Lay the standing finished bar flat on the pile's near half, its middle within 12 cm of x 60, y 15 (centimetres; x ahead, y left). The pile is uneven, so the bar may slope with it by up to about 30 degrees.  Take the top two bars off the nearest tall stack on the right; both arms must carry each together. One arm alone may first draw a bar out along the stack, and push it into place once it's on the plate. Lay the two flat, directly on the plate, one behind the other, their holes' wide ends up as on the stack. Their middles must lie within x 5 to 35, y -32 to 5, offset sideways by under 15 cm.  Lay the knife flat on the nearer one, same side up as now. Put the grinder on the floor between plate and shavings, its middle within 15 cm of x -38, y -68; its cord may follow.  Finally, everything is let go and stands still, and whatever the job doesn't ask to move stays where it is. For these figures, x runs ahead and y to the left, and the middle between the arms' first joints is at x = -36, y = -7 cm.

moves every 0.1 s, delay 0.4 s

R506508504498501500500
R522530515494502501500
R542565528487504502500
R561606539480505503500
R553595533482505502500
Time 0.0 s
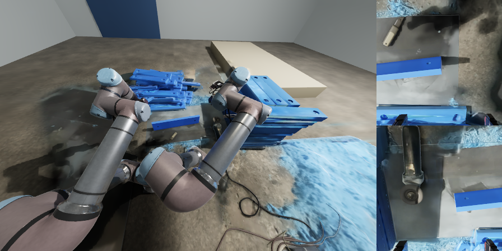C550 R554620401499587550400503492088 L419624390496588547401501490087

R558624533478505502500
R541596522483504501500
R543624519479504501500
R531596512484503501500
R531620507480504500500
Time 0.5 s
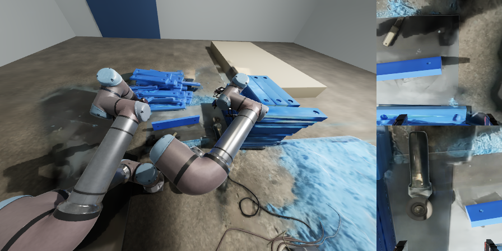C550 R568643410499593536400500496088 L419624390496588547401501490087

R527632499478504500500
R520608496482503500500
R515605491482502499500
R510582489486501499500
R506558491490501499500
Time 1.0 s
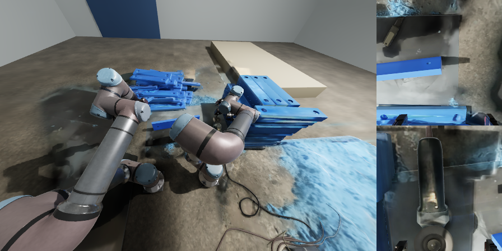C550 R579676415499599517400499500088 L419624390496588547401501490087

R503537494493501500500
R501520496496501500500
R500510498
R500505499
R500502499
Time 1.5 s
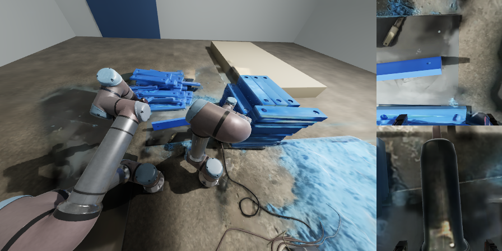C550 R583702413500600502400500502088 L419624390496588547401501490087

hold
hold
hold
hold
R500505500500498500500
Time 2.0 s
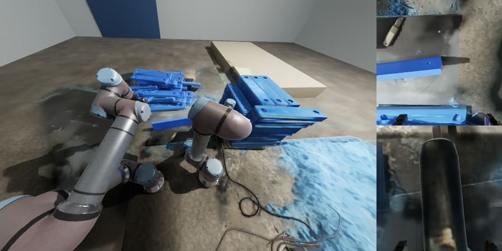C550 R583705412500600500400500503088 L419624390496588547401501490087

R500510500500496500500
R500516499501494500500
R500519499500493500500
R500521499500494500500
R500521499500495500500
R500521499500496500500
R500521499
R500520500
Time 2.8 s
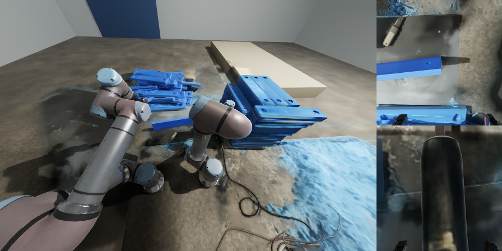C550 R583709412500600500400500498088 L419624390496588547401501490087

R500520500
R501520500
R501520500
R501515500
R500510500
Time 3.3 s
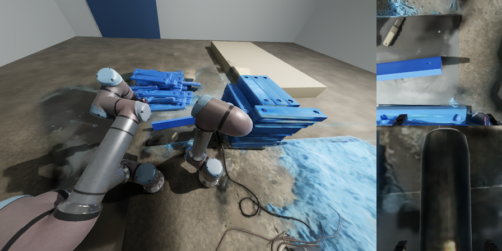C550 R583715412500600500400500495088 L419624390496588547401501490087

R500506500
R500503500
R500501500500500500460
R500500500500500500460
R500500500500500500460
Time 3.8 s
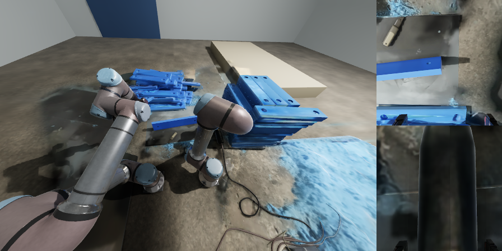C550 R583720412500600500400500495088 L419624390496588547401501490087

hold
R500500500500500500460
R501500500500500500460
R501500500500500500460
R500500500500500500460
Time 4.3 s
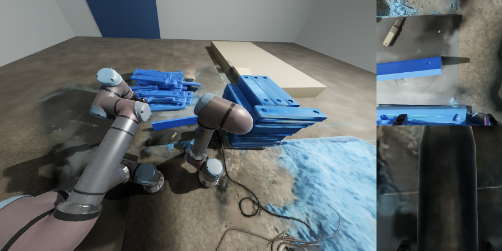C550 R583720412500600500400500495065 L419624390496588547401501490087

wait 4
R501489493
R501477487
R502464467500497501490
R503453452501494502490
R503449437500491503490
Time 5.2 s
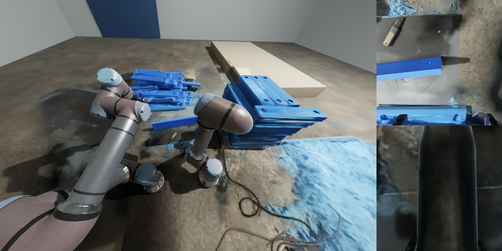C550 R583720412500600500400500495066 L419624390496588547401501490087

R503446427500489503490
R502459442500491503490
R502458439500491503490
R502457437500491503490
R502452429500490503490
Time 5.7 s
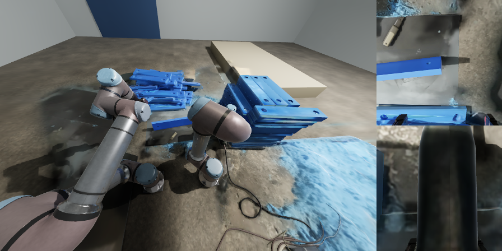C550 R584708399498600499401498490066 L419624390496588547401501490087

R502448423500489503490
R501460440500491502490
R501459438500491503490
R501458436500490503490
R504453430500488503490
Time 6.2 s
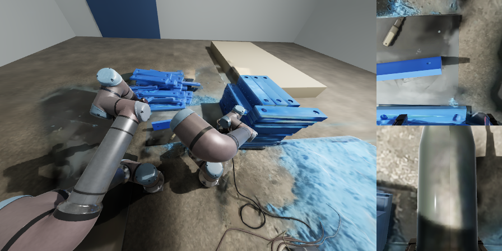C550 R585695379494600498402494480066 L419624390496588547401501490087

R508448425499486503490
R506458442499489503490
R512458443499485503490
R518457444498481504490
R527454440498476505490
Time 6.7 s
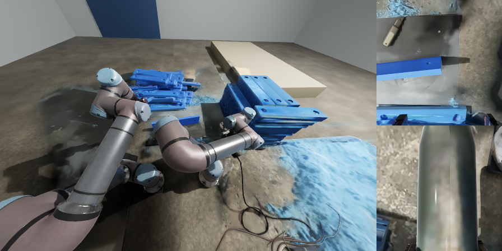C550 R586682358491600497405491469066 L419624390496588547401501490087

R533450436497472506490
R527460450498478505490
R519472465498484503490
R511483480499491502490
R506491490500495501490
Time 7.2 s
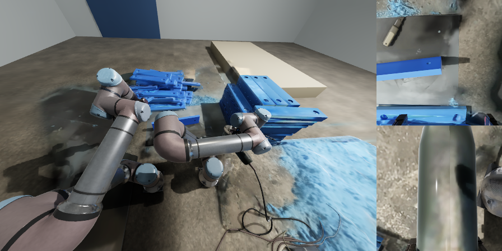C550 R593668339487599492415485449066 L419624390496588547401501490087

R503495496
R502497498
R501498500
hold
hold
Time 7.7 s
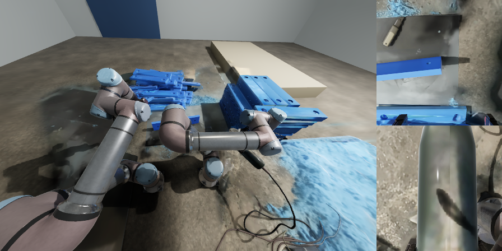C550 R596663332485598490421482441066 L419624390496588547401501490087

hold
R502503501
R510509500500500499490
R522520499501500498490
R535534497502499498490
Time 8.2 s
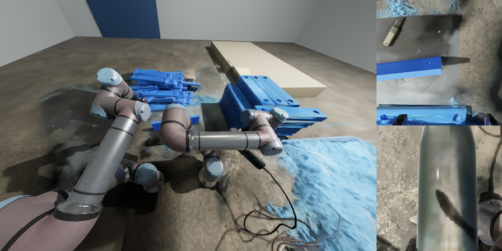C550 R596662332486598490422482440066 L419624390496588547401501490087

R547548495503498497490
R556560492504497497490
R560571489505496496490
R560579487505496495490
R557584484505495495490
R550586483505495494490
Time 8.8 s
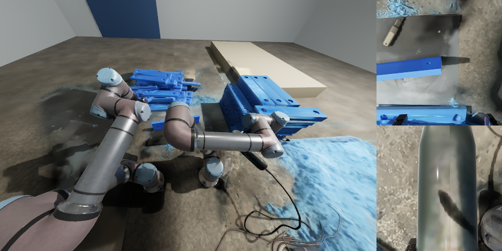C550 R606671331488599491422485439066 L419624390496588547401501490087

R543585483505495494490
R534581483504495494490
R525574484504496495490
R517564486503496495490
R511552489502497496490
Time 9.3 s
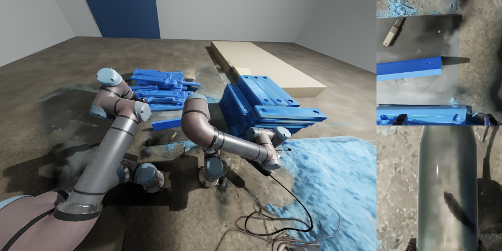C550 R624694327494600496424493435066 L419624390496588547401501490087

R506538492502498497490
R503524495
R501514497
R500508499
R499504499
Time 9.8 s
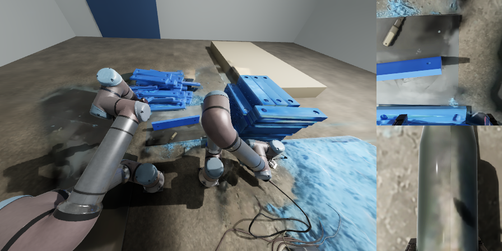C550 R631714323499600499427499432066 L419624390496588547401501490087

R499503500
R499502500
hold
hold
hold
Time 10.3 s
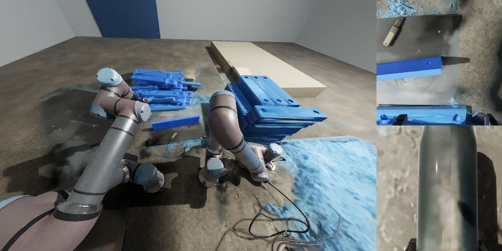C550 R631717322500600500427500431066 L419624390496588547401501490087

hold
R500502500
R500504500
R500507500
R500509500
R500510500
R500511500
R500508500500500500522
R500506500500500500522
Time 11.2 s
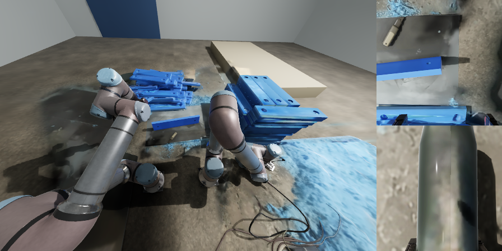C550 R631719322500600500427500431066 L419624390496588547401501490087

R500503500500500500522
R500502500500500500522
R500501500500500500522
R499501500500500500509
hold
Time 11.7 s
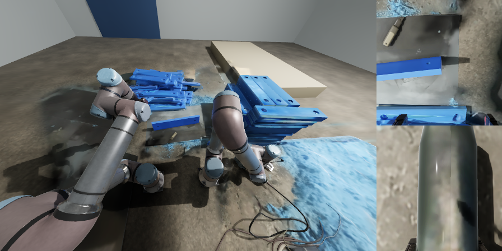C550 R631721322500600500427500431066 L419624390496588547401501490087

hold
hold
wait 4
R501475500
R501451500
R504428501500502500500
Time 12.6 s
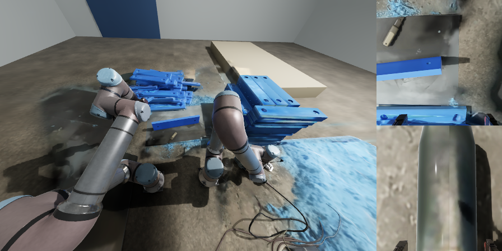C550 R631722322500600500427500431087 L419624390496588547401501490087

R506414502501504500500
R505430502501504500500
R513429505502510501500
R521428508504516501500
R530422510505523501500
R536416513506527501500
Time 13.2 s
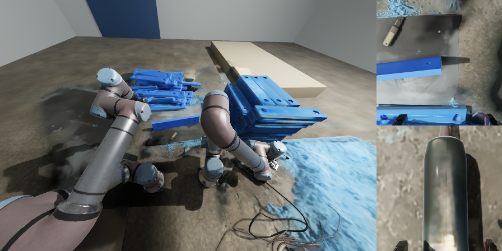C550 R632705322500600501426500433087 L419624390496588547401501490087

R529434510505522501500
R531433511506524501500
R533431512506525501500
R538424513507528502500
R541418514508530502500
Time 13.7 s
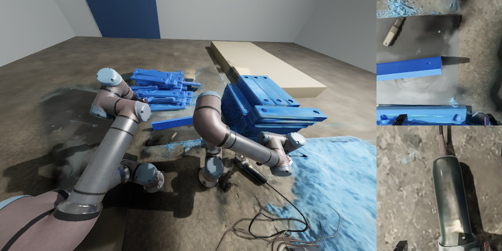C550 R639683325500600505414502449087 L419624390496588547401501490087

R532436511506524501500
R533434511506525501500
R534432512506525501500
R538425513507528502500
R541418514507530502500
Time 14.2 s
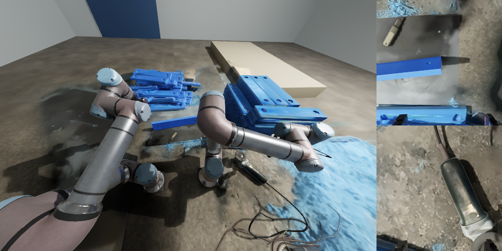C550 R650661328501599512404504474087 L419624390496588547401501490087

R532436511506524502500
R533434511506525501500
R534432512506525501500
R538425513507528501500
R542419514507530502500
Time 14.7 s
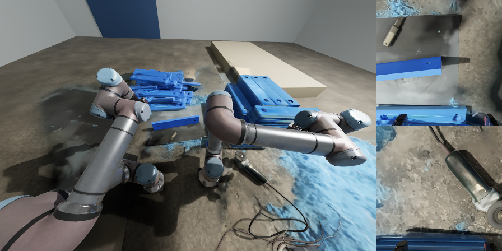C550 R661638332504598518400503504087 L419624390496588547401501490087

R533436511506524501500
R523456508504517501500
R513475505503510501500
R506488503501505501500
R503494501
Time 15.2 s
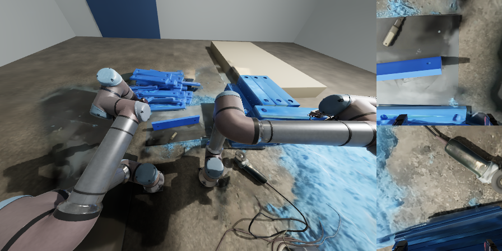C550 R672617335508597523405501531087 L419624390496588547401501490087

R502498501
hold
hold
hold
hold
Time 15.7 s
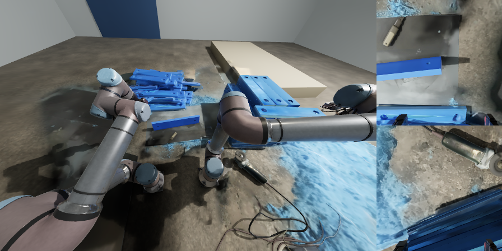C550 R674613336509597524407500537087 L419624390496588547401501490087

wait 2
L502501503499501501500
L507506510498505502500
L515512521496511504500
L525521533493519507500
L537531546490527509500
L548542556488534511500
L558554564486540512500
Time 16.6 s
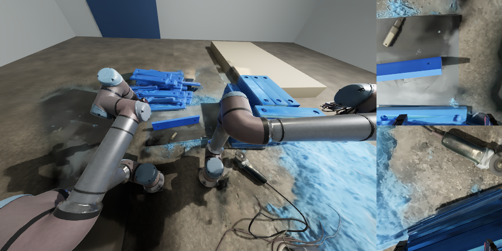C550 R675613336509597524407499537087 L420626392497589546400499494087

L567565568484545513500
L574576569483549513500
L559561553487539510500
L562569550486540510500
L565576546486542509500
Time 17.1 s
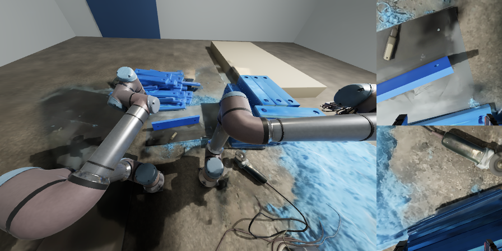C550 R675613336509597524407500537087 L433637406500593536404490525087

L571587545485546509500
L574595541484548508500
L573597535485547507500
L567594527486544506500
L559585520487538504500
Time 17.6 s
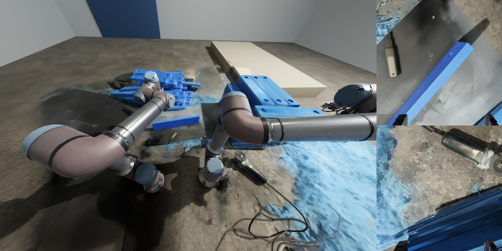C550 R675613336509597524407500537087 L452658423502598520425488566087

L548571514489531503500
L535553509492523502500
L523535505495515501500
L513520503497509501500
L507510502499505500500
